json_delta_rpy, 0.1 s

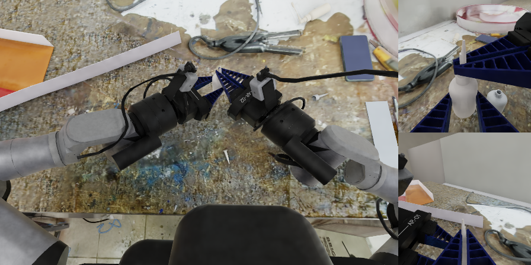R 446 -3 194, 70 71 -1, 71 -70 -2, 8. L 443 1 143, 59 -75 -29, -79 -62 1, 33. Camera 150 4 725, 27 7 -96, 2 -100 -7

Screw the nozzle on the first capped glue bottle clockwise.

{"right": {"position": {"x": 0.5, "y": -0.1, "z": 0.1}, "rotation": {"roll": 0.1, "pitch": 0.0, "yaw": -0.4}, "grip": 0.00}, "left": {"position": {"x": 0.8, "y": 0.5, "z": 0.1}, "rotation": {"roll": -0.1, "pitch": 0.1, "yaw": 0.6}, "grip": 0.00}}
